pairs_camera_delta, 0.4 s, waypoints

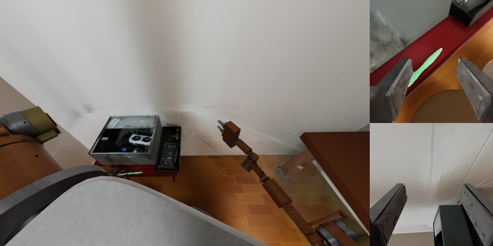R 234 11 840, -45 -58 68, 12 71 69, 44. L -393 326 805, 54 9 84, 72 47 -51, 35. Base. Head 23 49. Camera 919, -4 -67 -75

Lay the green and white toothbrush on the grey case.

R: position x=+0 y=+0 z=+0 rotation rx=+0.0 ry=+0.0 rz=-0.1 grip=-1 | L: position x=-57 y=+3 z=+34 rotation rx=+3.0 ry=+13.9 rz=+16.2 grip=+5 | base forward=+0 left=+0 turn_left=+0.0
